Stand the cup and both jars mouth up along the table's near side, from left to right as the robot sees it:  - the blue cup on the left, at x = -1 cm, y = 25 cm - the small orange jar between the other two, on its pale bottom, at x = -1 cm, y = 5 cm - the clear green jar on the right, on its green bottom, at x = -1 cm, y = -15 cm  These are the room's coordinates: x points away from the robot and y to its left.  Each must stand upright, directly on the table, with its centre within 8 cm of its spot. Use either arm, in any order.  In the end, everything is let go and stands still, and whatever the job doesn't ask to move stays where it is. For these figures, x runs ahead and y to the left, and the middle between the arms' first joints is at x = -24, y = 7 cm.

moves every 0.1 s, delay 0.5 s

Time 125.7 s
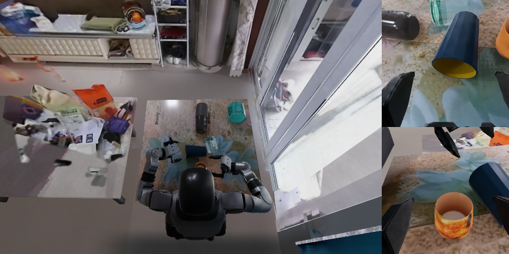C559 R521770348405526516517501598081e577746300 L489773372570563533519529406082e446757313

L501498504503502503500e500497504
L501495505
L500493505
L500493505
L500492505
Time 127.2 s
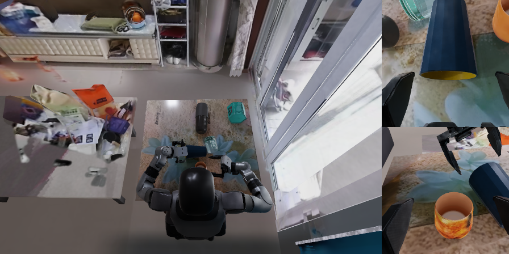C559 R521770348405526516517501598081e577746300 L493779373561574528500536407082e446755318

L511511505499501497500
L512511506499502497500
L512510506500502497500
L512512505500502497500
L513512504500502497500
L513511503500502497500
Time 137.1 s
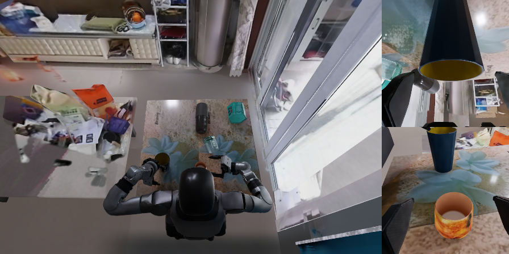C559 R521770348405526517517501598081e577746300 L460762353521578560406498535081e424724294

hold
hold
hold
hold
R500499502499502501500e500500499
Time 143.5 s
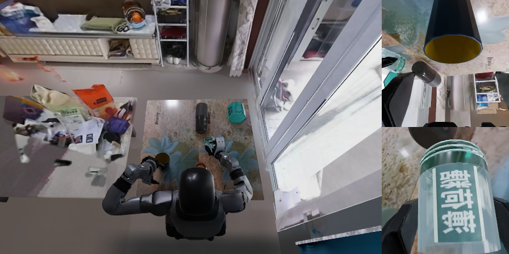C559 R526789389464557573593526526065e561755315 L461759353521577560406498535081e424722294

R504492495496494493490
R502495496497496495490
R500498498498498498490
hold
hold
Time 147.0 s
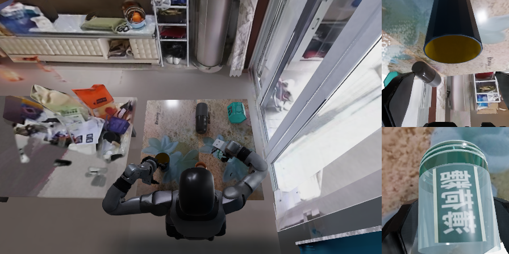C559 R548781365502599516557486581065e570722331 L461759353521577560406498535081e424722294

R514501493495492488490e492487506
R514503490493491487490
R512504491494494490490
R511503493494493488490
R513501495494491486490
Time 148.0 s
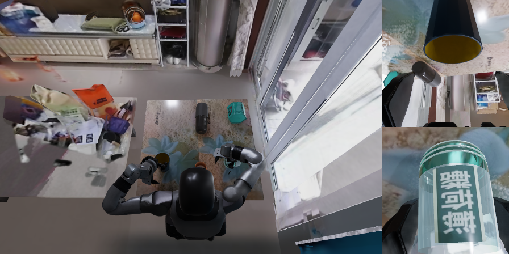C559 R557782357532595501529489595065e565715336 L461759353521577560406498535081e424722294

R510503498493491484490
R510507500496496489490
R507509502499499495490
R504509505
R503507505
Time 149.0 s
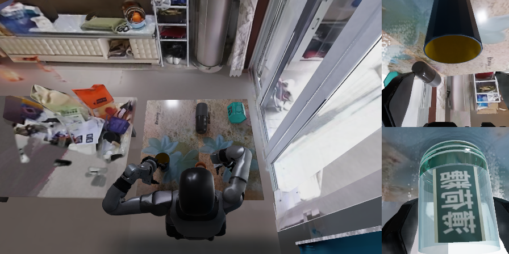C559 R563786352561579495503503600065e552716342 L461759353521577560406498535081e424722294

R500505501500499500518
R501504500500500500514
R502499503
R502498504
R501498503
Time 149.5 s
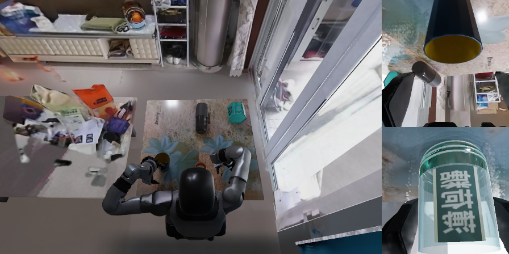C559 R564786353562579497502502600066e552717342 L461759353521577560406498535081e424722294

R500498502
R498493501
R496489500
R492477498
R489469496
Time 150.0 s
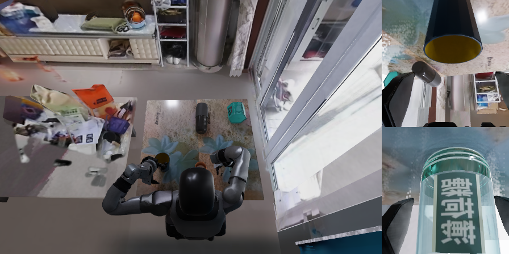C559 R564788353561579496502503600081e551717342 L461759353521577560406498535081e424722294

R487463496
R488463494
R491464494
R493465494e492464490
R497480494e494477493
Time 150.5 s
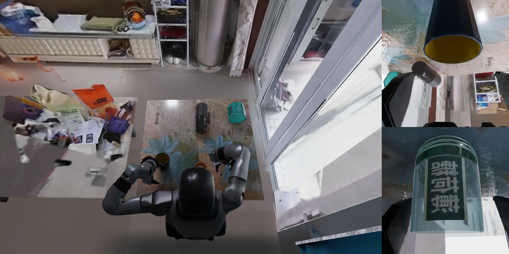C559 R562780355562578499502500600081e550711342 L461759353521577560406498535081e424722294

R500494493497501500500
R501504493497501501500
R500502496
R500502497
R499501498
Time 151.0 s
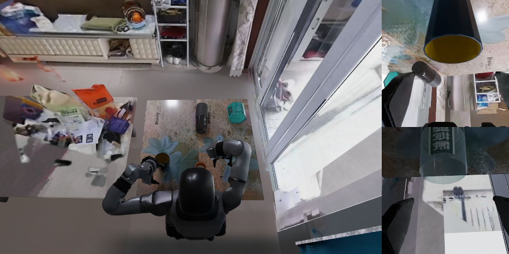C559 R557763355562578500501499600081e547698340 L461759353521577560406498535081e424722294

R500501499
hold
hold
hold
hold
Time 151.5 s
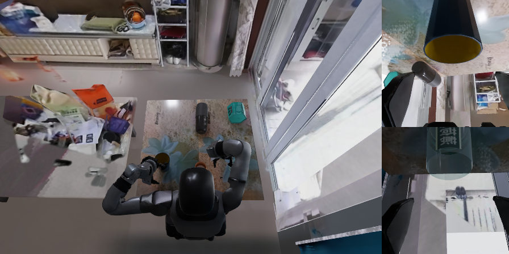C559 R558763354562579498502501600081e547696340 L461759353521577560406498535081e424722294

hold
hold
hold
hold
hold
hold
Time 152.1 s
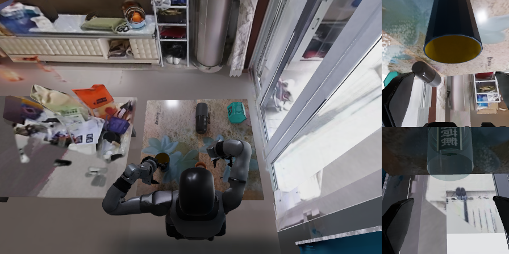C559 R558764354561579497502502600081e547696339 L461759353521577560406498535081e424722294

hold
hold
hold
hold
hold
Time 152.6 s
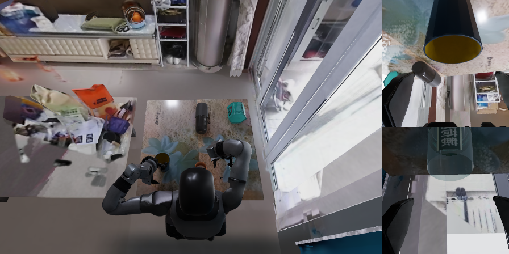C559 R558764354561579497502502600081e547696339 L461759353521577560406498535081e424722294

done
